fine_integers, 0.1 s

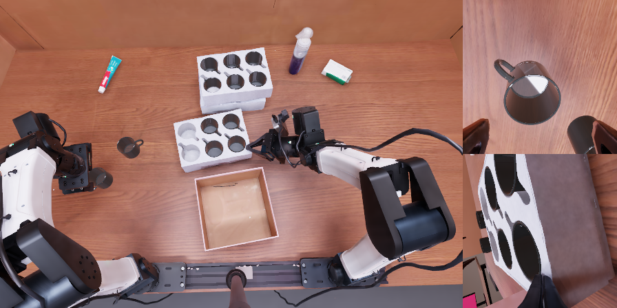R 340 -34 66, 20 83 -52, -11 -51 -85, 0. L 269 406 101, 14 8 -99, 98 14 15, 72. Camera 64 30 795, 33 -1 -94, -2 -100 0
33983,-3382,6627,-21131,2308,-1475,0,26862,40609,10054,20125,23319,2325,7248

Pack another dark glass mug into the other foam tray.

33598,-3561,5660,-21401,2626,-1320,0,26771,40539,9814,20093,23356,2279,7362
